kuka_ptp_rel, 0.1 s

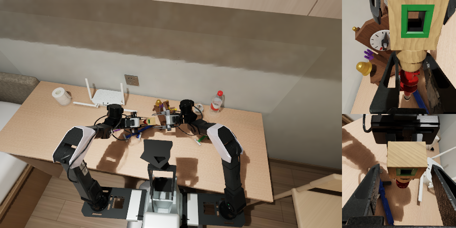R joints 36 118 -79 -24 59 -53, 336 67 220, -9 99 -12, 83 13 54, 56. L joints -15 96 -49 -22 -46 62, 347 107 192, 35 -87 -34, -84 -13 -53, 26. Camera -130 -29 989, 56 2 -83, 5 -100 2

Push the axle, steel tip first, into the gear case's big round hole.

R: PTP_REL {A1 0.42, A2 0.34, A3 -0.23, A4 -0.24, A5 -0.40, A6 0.17}
R: GRIP(55.3)
L: GRIP(0.0)
